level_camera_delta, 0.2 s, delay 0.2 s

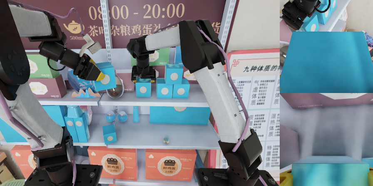R 15 298 707, 4 84 54, 100 -1 -6, 69. L -157 180 511, 74 59 33, 41 0 -91, 70. Camera 670, -1 47 88, 100 2 0

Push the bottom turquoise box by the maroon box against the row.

R499505498500499500513 L500500500500500500461
